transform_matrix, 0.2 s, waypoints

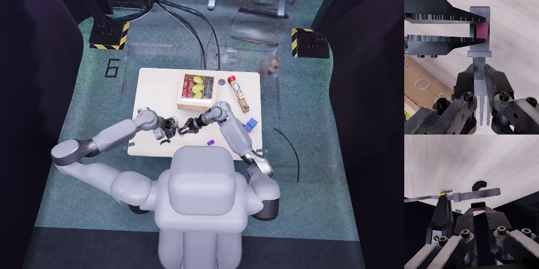R 376 140 84, -21 74 -64, -84 -47 -26, 15. L 412 159 79, 22 -39 -89, -34 83 -45, 13. Camera -40 0 1374, 30 1 -95, 4 -100 0
right matrix: 0.495 -0.843 -0.213 0.376 -0.482 -0.470 0.739 0.140 -0.723 -0.263 -0.639 0.084; gripper: 0.015
left matrix: -0.916 -0.338 0.218 0.412 -0.399 0.829 -0.392 0.159 -0.048 -0.446 -0.894 0.079; gripper: 0.013

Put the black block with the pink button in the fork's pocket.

right matrix: 0.523 -0.826 -0.209 0.374 -0.492 -0.493 0.717 0.138 -0.695 -0.273 -0.665 0.084; gripper: 0.000
left gripper: 0.000
